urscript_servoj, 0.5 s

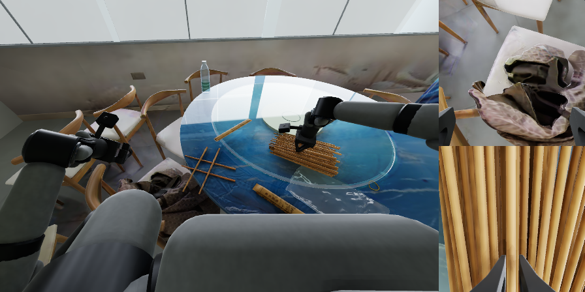R joints -59 53 -67 -92 9 49 -57, 503 -291 71, 0 0 -100, 91 -42 0, 10. L joints 31 53 62 -146 35 77 -35, 419 420 164, 65 4 -76, -18 -96 -21, 89. Torso joints 589. Base. Camera 61 60 549, 70 0 -72, 0 -100 0
servoj([-1.0320, 0.9336, -1.1608, -1.6029, 0.1618, 0.8595, -1.0016]) # right
rq_move(227) # right
servoj([0.5388, 0.9327, 1.0799, -2.5478, 0.6089, 1.3515, -0.6138]) # left
rq_move(3) # left
set_torso([0.589])
set_base([0.000, 0.000, 0.0000])

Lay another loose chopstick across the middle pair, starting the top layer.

servoj([-1.0209, 0.9294, -1.1593, -1.6029, 0.1618, 0.8595, -0.9901]) # right
rq_move(229) # right
set_base([0.000, 0.000, 0.0002])
